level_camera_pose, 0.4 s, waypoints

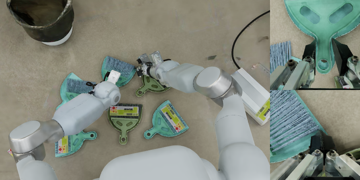R 2 1460 490, -46 82 34, 83 26 49, 0. L -118 1425 391, -5 92 38, 90 21 -38, 23. Camera 1473, 0 97 25, 100 0 0
R500865372454582534583526549000 L471856348495592538590521462023

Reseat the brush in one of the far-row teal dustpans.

L471857348494593537590521462000
